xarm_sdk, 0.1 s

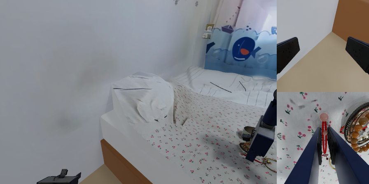R 498 -486 52, 0 0 -100, 72 -70 0, 9. L 572 388 -200, 73 1 -68, 1 -100 -1, 86. Base. Camera 107 -1 561, 90 0 -44, 0 -100 0
right.set_servo_cartesian([498.4, -486.3, 52.4, 179.7, 0.0, 45.9])
right.set_gripper_position(87)
left.set_servo_cartesian([572.2, 387.8, -200.1, -179.2, -47.3, 0.0])
left.set_gripper_position(850)
base.move(0.0, 0.0, 0.0)

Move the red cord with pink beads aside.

right.set_servo_cartesian([498.3, -485.9, 48.9, 179.7, 0.0, 45.9])
right.set_gripper_position(45)
left.set_servo_cartesian([572.1, 388.0, -200.1, -179.2, -47.3, 0.1])
